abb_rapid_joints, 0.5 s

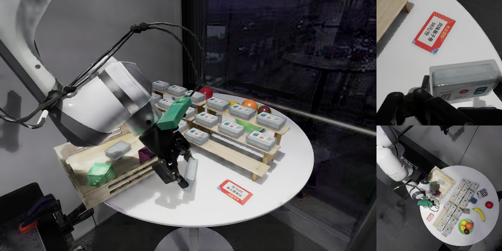R joints 6 10 -25 -142 -92 162 -47, 492 -183 69, 33 -51 -79, -86 -51 -3, 78. Camera 200 -490 453, 60 64 -49, 73 -69 -1
MoveAbsJ [6.2,9.6,-24.8,-141.9,-92.4,162.2,-47.5], vmax, fine, tool0;
g_MoveTo 77.5;

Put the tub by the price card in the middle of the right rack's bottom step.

MoveAbsJ [-4.5,12.7,-11.9,-134.1,-24.6,154.4,-109.2], vmax, fine, tool0;
g_MoveTo 38.3;
